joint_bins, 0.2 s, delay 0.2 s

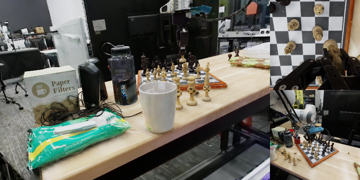R joints 8 -8 -7 -128 -1 120 -54, 499 13 153, -2 0 -100, -83 56 2, 26. Camera -72 584 266, 83 -46 -33, -51 -85 -9

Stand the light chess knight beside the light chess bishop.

128 111 129 111 126 128 130 0
